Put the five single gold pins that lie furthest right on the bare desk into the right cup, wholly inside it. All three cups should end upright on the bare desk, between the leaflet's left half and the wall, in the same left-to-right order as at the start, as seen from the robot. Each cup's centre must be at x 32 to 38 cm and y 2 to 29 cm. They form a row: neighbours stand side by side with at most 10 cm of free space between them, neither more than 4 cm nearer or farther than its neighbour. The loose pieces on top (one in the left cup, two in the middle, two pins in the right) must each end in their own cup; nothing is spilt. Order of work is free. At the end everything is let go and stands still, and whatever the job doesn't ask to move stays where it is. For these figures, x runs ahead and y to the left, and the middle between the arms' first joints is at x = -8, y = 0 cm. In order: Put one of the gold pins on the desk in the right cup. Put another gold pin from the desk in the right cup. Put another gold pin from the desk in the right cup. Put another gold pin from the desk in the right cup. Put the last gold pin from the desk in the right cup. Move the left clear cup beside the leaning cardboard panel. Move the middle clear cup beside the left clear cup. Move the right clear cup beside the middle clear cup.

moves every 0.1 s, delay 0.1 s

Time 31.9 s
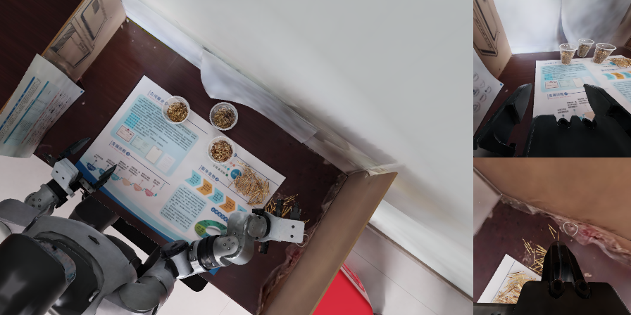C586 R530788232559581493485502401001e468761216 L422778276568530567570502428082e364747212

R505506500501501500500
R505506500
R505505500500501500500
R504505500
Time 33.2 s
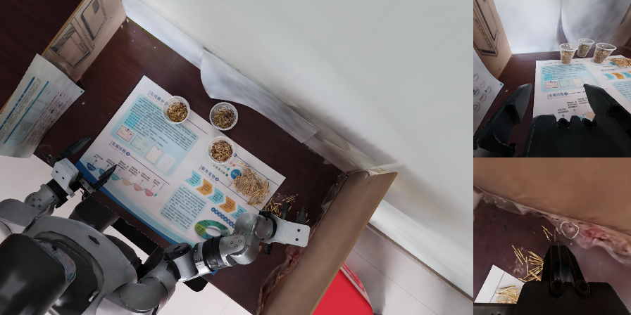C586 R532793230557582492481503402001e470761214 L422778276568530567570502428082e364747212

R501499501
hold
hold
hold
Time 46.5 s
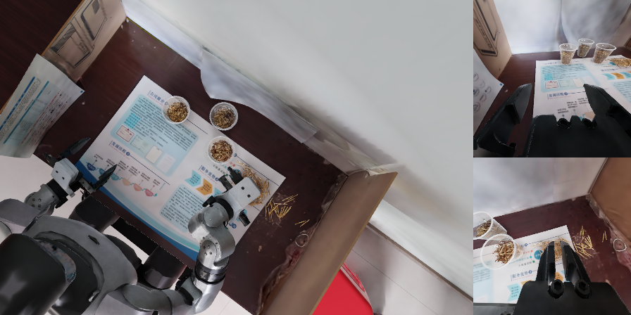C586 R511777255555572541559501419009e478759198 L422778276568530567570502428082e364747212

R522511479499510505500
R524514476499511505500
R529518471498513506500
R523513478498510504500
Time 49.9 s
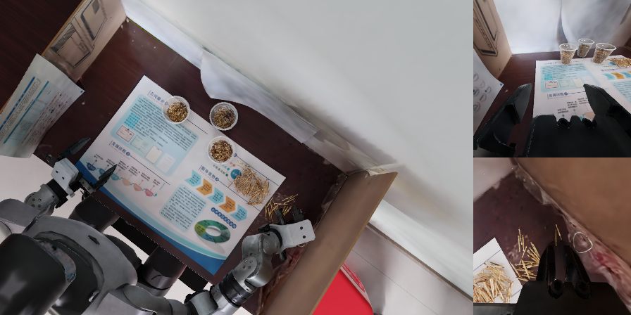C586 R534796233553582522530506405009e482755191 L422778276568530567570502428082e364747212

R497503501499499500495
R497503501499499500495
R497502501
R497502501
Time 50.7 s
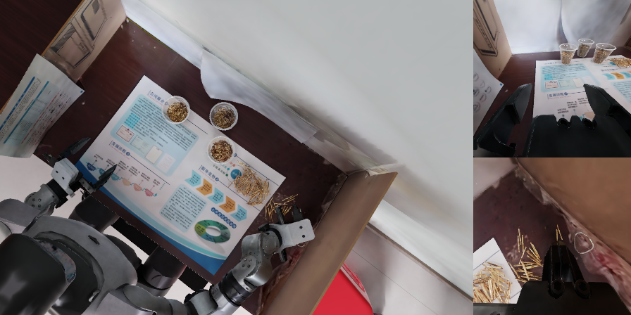C586 R534796234553582521531505405000e483755192 L422778276568530567570502428082e364747212

R495502502496499512500
R495503500496500512500
R496502498497500508500
R497502498499501505500
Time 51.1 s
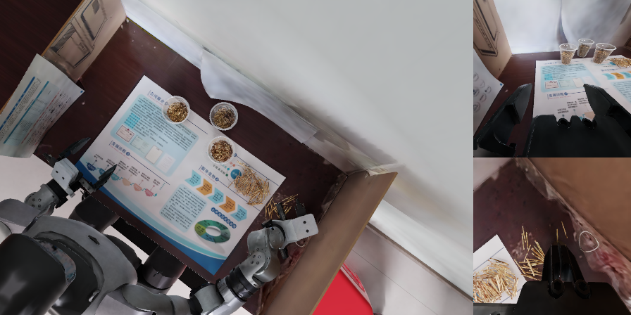C586 R533796235543588519531505405001e485753195 L422778276568530567570502428082e364747212

R498497500
R499493501
R495483508
R491473515
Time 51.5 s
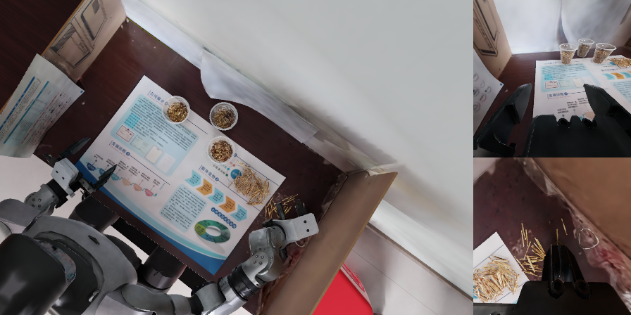C586 R531795235541590517531504405001e485752196 L422778276568530567570502428082e364747212

R493477514
R497486508
R502494502
R502495502
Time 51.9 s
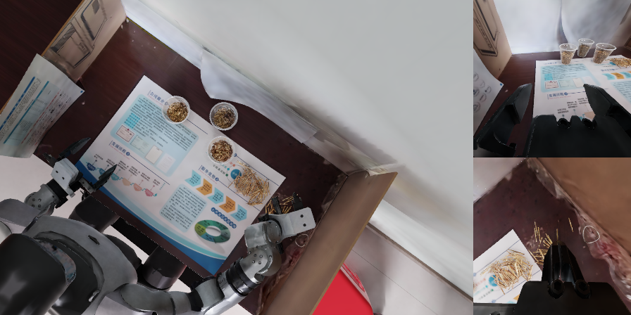C586 R529791238540590517531505405001e485753198 L422778276568530567570502428082e364747212

R502496503
R502496503
R502496502
R501498501
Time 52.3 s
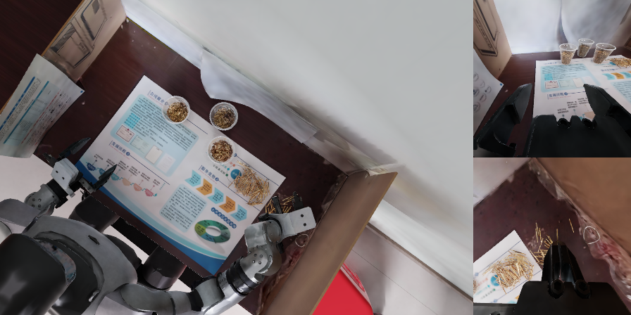C586 R529790239541590518531505405001e485753198 L422778276568530567570502428082e364747212

hold
hold
hold
R491490509500494497500
R481482518501487495500
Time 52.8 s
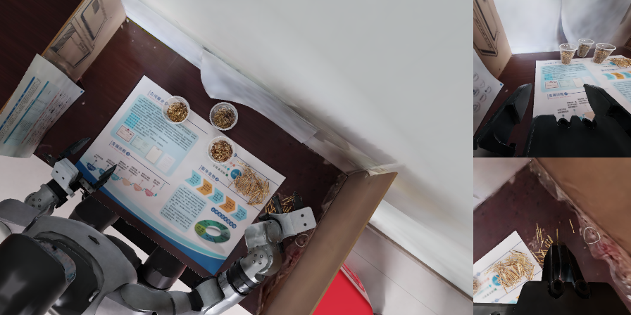C586 R529789239542589518531505405001e485753199 L422778276568530567570502428082e364747212

R471476527502481493500
R468477528502479493500
R467480528502479493500
R468482528502479493500
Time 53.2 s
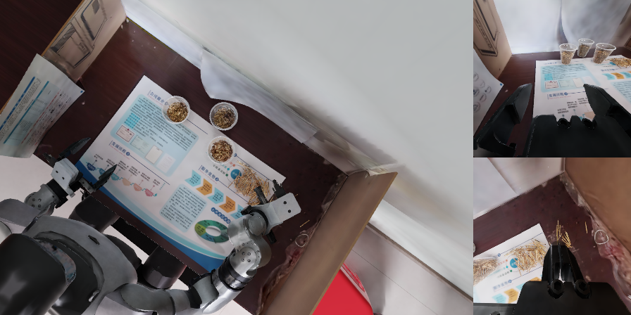C586 R520780248544584531552504414001e484754200 L422778276568530567570502428082e364747212

R475488521502485495500
R475491521502485496500
R472492523502484496500e503496500
R476494520502486496500e505495498
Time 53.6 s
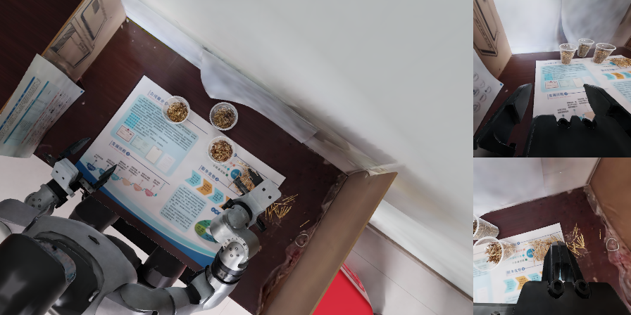C586 R512775256543580541567502425001e484755202 L422778276568530567570502428082e364747212

R474496520503486496500
R469497525504483497500
R476497520503487497500
R476498520503486496500
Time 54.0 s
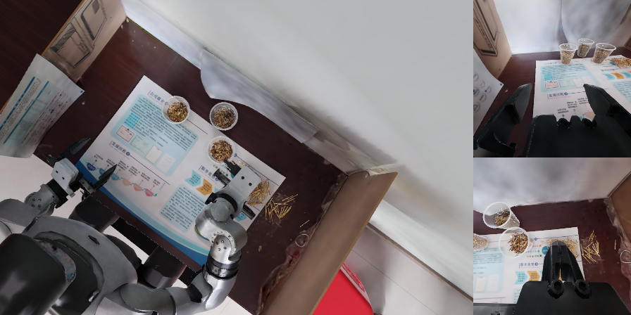C586 R503773264539576552579502438001e484754203 L422778276568530567570502428082e364747212

R473499522503485496500
R477500519503487496500
R479503517502488497500
R481506516502489498500e498501504
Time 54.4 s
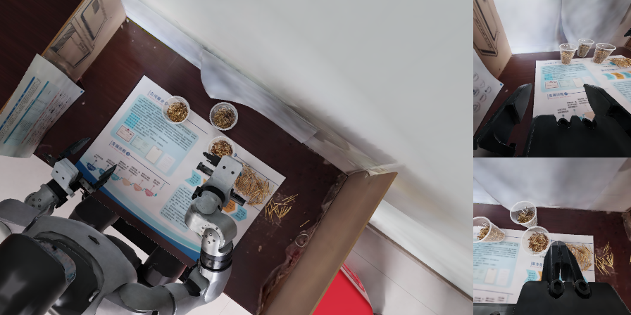C586 R496772270534572561587501450001e483755206 L422778276568530567570502428082e364747212

R481507516502489498500
R484506513502491498500
R489504509501494498500
R492506506501495499500
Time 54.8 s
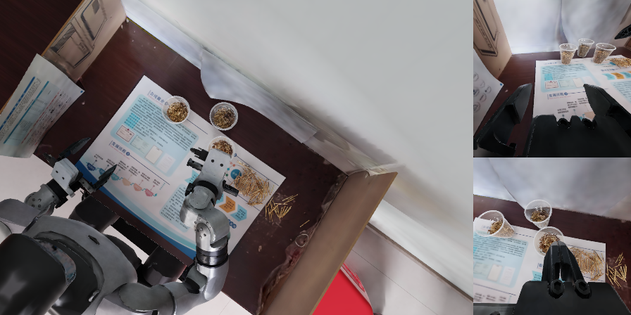C586 R491774274528570565592500460001e482755207 L422778276568530567570502428082e364747212

R494508504500497500500
R495510503500498500500
R496511502499498500500
R497512502
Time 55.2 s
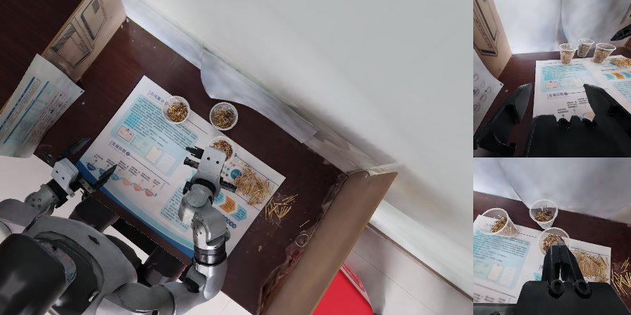C586 R489776276527569567593499464001e482755207 L422778276568530567570502428082e364747212

R497512502499498501500
R498511500
R498508500
R499505499
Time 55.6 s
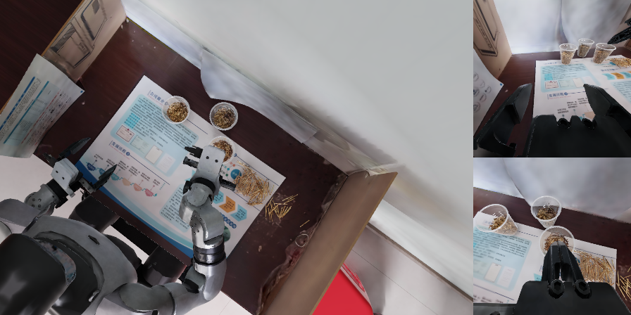C586 R489778277525569568594500466001e482756206 L422778276568530567570502428082e364747212

R499504499
R499504499
R499504499
R499503500
hold
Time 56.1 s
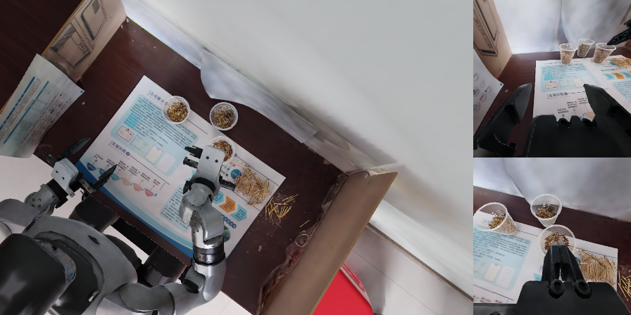C586 R489778276525570567594500465001e481756206 L422778276568530567570502428082e364747212

hold
hold
hold
R500487500503500499509
R500473500506500498509
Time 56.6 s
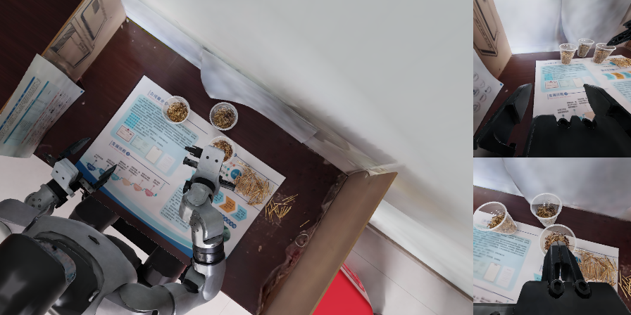C586 R489778276525570567594500465004e482755206 L422778276568530567570502428082e364747212

R512476491505499499506
R525487483502499501500
R532497478499500502500
R530503480494499505500
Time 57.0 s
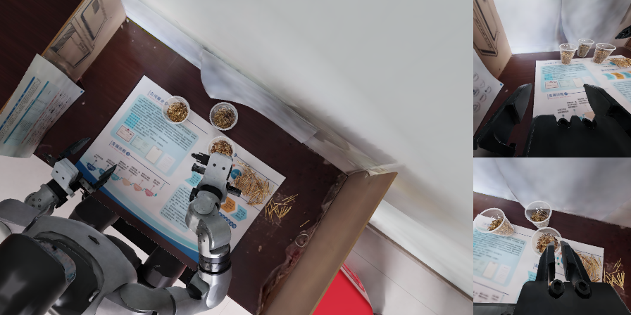C586 R495773271525568569594500466009e485752202 L422778276568530567570502428082e364747212

R533510480489500506500
R529511482488500506500
R527515483488500507500
R528519482487500507500
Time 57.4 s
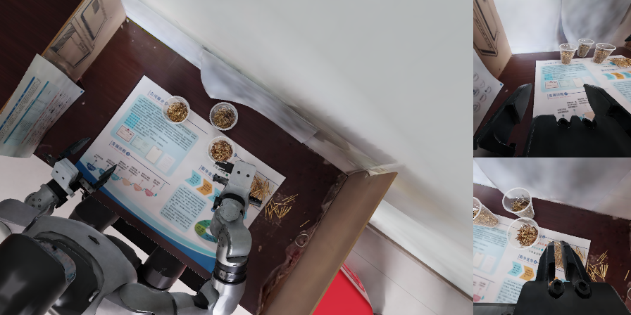C586 R504777265519578560594503467009e490746199 L422778276568530567570502428082e364747212

R526520483487500506500
R523521484487500505500
R520520486489500505500
R520518487490501504500
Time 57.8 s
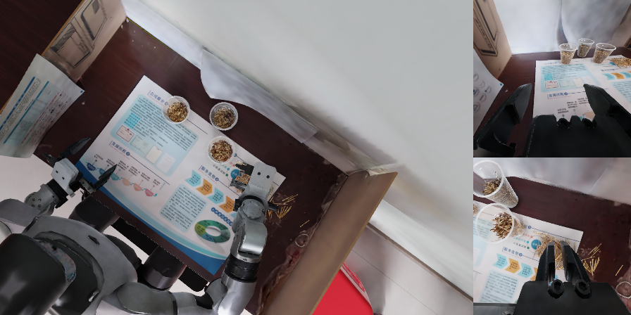C586 R512784260512587548594505467009e493741201 L422778276568530567570502428082e364747212

R517514488492501503500
R513509491494501502500
R512507493496500501500
R511505495497500500500
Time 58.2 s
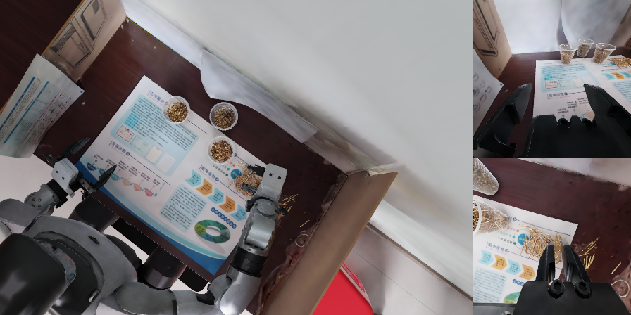C586 R515789257507591540594507467009e495738203 L422778276568530567570502428082e364747212

R511504496
R511503496498501500500
R510502497
R510502497498501500500
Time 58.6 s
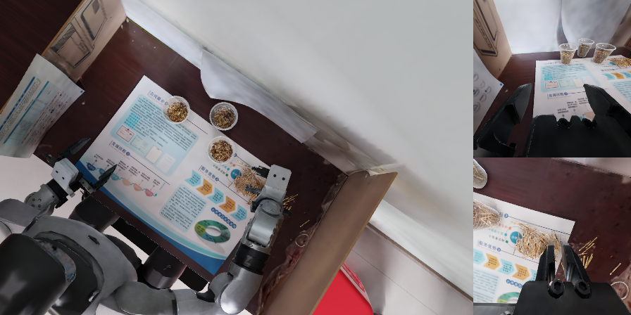C586 R517792256506592538594507467009e495737204 L422778276568530567570502428082e364747212

R508502497
R507500499
R505498500
R504496501
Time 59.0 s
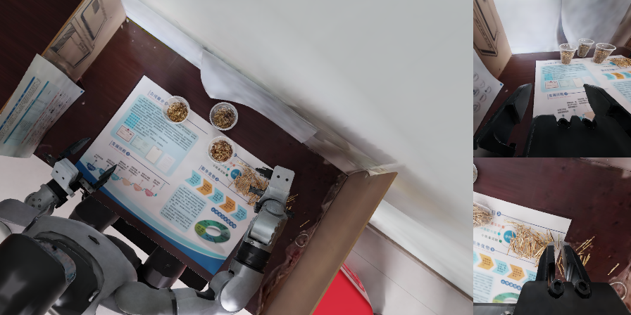C586 R518793255506593536594507467009e495737205 L422778276568530567570502428082e364747212

R504496502
R504495502
R504496502
R503497501
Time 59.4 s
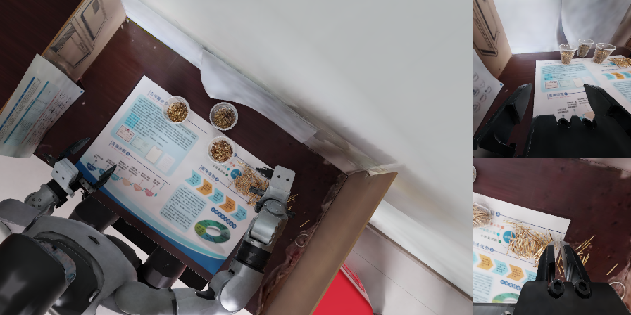C586 R519793255506593536594506467009e495737205 L422778276568530567570502428082e364747212

R502498500
R502498500
R501498500
hold
hold
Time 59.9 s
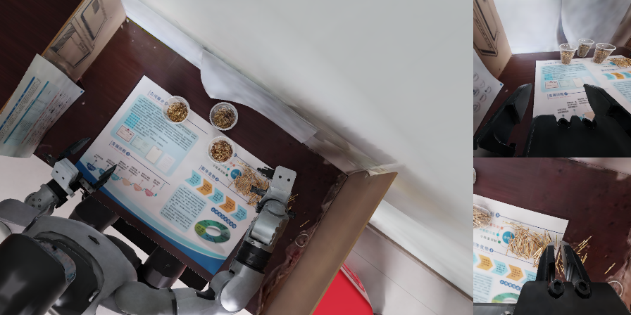C586 R519792255507593537594506467009e495737205 L422778276568530567570502428082e364747212

hold
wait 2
R500507502
R501513505
R501514503
